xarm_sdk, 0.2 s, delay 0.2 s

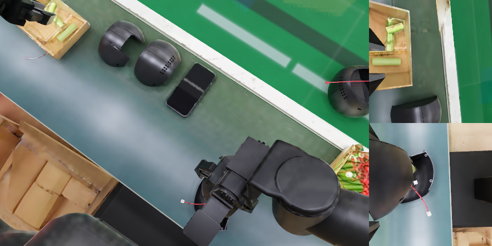R 237 -42 132, -10 -1 -100, 4 100 -1, 94. L 332 544 134, 45 -5 -89, -11 -99 0, 32. Camera 169 10 833, 19 14 -97, 58 -82 0
right.set_servo_cartesian([236.7, -42.1, 132.2, -179.3, -5.5, 177.7])
right.set_gripper_position(753)
left.set_servo_cartesian([332.0, 544.3, 134.1, 179.9, -26.8, -6.5])
left.set_gripper_position(252)

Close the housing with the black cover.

right.set_servo_cartesian([215.7, -48.1, 128.8, -179.2, -5.3, 187.7])
right.set_gripper_position(509)
left.set_gripper_position(255)
